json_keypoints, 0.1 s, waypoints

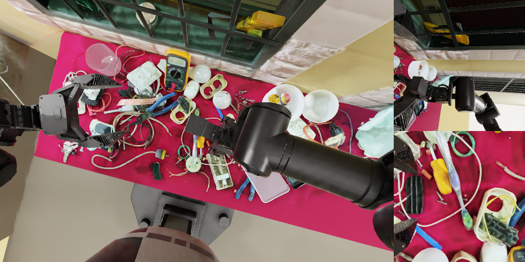R 306 -58 12, 2 15 -99, 99 -13 0, 75. L 314 161 301, 37 -92 -10, -93 -37 1, 92. Camera 307 1 760, -1 2 -100, 25 -97 -2
{"right": {"points": [303.0, -75.1, 131.0, 258.6, -51.4, 12.1, 353.0, -63.9, 12.5]}, "left": {"points": [269.8, 271.9, 313.6, 261.6, 140.2, 301.9, 366.1, 181.8, 300.9]}}

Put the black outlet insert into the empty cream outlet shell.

{"right": {"points": [301.3, -73.2, 127.2, 280.3, -53.6, 8.4, 326.5, -59.4, 8.4]}, "left": {"points": [269.5, 272.4, 312.4, 261.5, 140.7, 301.1, 365.8, 182.3, 299.8]}}
